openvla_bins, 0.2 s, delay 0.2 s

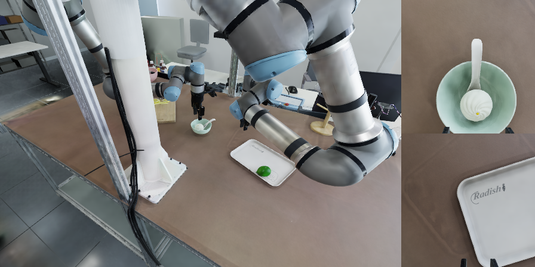R 233 -37 1055, 0 79 61, 40 56 -72, 29. L -18 -107 1214, 0 79 61, 42 56 -72, 68. Camera 788, 0 -79 -62

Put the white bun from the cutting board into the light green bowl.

128 128 128 128 128 128 87 122 125 127 128 128 128 197
